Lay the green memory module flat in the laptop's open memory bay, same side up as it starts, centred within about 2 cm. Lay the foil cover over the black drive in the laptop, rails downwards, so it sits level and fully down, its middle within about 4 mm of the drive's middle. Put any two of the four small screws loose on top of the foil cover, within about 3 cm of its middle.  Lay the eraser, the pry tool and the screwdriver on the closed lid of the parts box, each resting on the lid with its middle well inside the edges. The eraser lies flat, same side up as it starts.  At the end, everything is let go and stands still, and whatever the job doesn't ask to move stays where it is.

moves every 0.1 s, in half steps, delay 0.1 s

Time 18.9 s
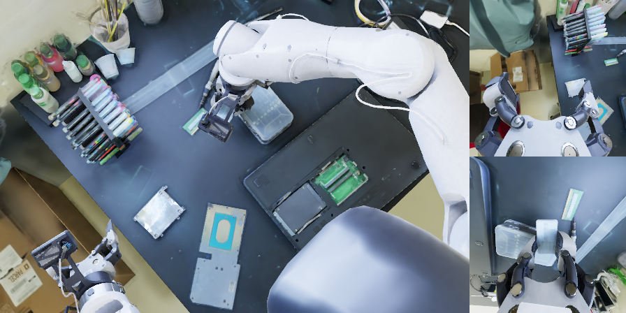C578 R496799349486598484418498557035e566695333 L424764272455559567583499556121e499758175

R549508556499550497490
R533522540499514497490
R518532521
R510532507
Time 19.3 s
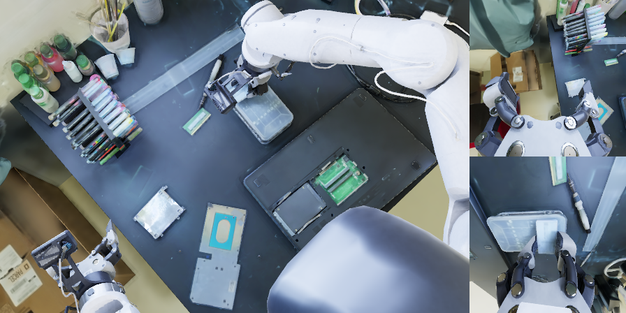C578 R504800359483598488440499580035e573694336 L424764272455559567583499556121e499758175

R503520499500500500516
R502508501500500500516
R501502503500500500512
hold
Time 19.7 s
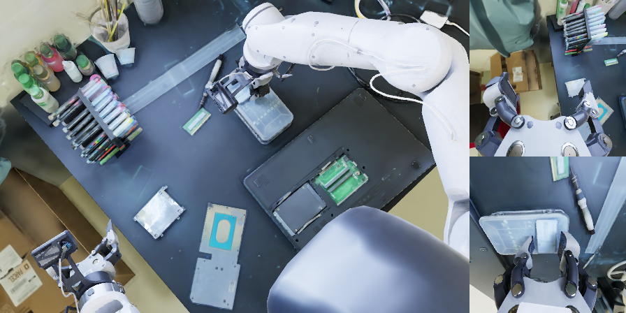C578 R505803360483598488440499580048e572696336 L424764272455559567583499556121e499758175

hold
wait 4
R502480501
R501460503
R500412509504502502500
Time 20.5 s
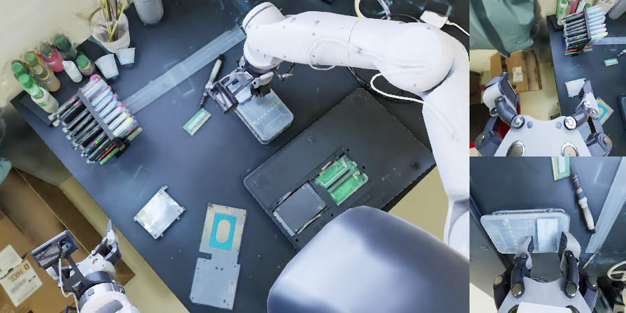C578 R505802359483598488440500580049e573695336 L424764272455559567583499556121e499758175

R501378512
R499378536509502505500
R504400556513504505500
R512464588528514506490
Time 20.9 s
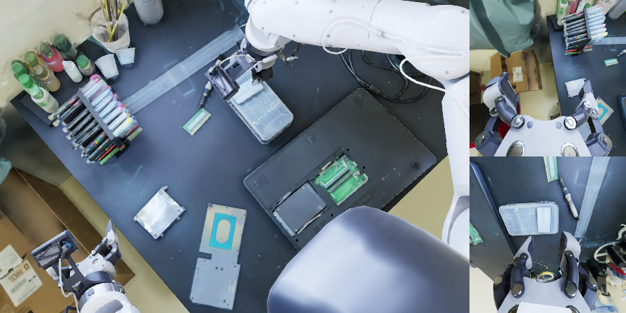C578 R506780365482598493441495581049e579684337 L424764272455559567583499556121e499758175

R515516612544520510490
R524554613543518509486
R526570605536516508491e506558506
R527576610539518507486e496570503
